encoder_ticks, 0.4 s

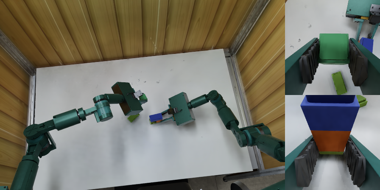R joints -67 85 97 -34 62 75 -120, 408 -91 25, -13 82 -56, 99 15 -1, 32. L joints 31 79 -13 -73 -55 47 -6, 477 5 173, 22 -59 -78, -94 -35 -1, 32. Camera 47 33 1385, 35 -2 -94, -11 -99 -2
1280,3010,3155,1664,2755,2906,683,32,2402,2943,1897,1214,1424,2586,1976,32

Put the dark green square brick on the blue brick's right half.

1280,3010,3155,1664,2755,2906,683,0,2448,3065,1935,1343,1359,2516,2149,0
